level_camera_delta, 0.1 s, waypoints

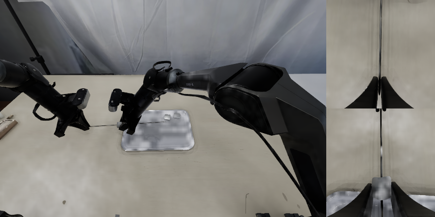R -150 412 337, -60 80 -7, -11 1 99, 21. L -282 407 326, 34 94 2, 8 -1 -100, 1. Camera 459, 0 70 71, 100 1 0

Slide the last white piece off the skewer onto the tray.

R515495500501502502492 L500500500500499500499
